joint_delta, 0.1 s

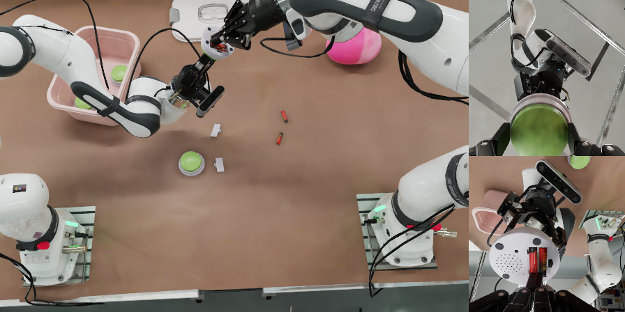R joints 20 -19 24 -127 66 133 96, 330 -5 469, -2 81 -59, -100 -3 -1, 0. L joints 6 54 -50 -123 -112 71 -33, 344 6 412, 1 -50 87, 81 -51 -30, 66. Camera -272 -23 1195, 39 -1 -92, -5 -100 -1

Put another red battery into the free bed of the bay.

R500502502501500505500499 L500500500500500500500460
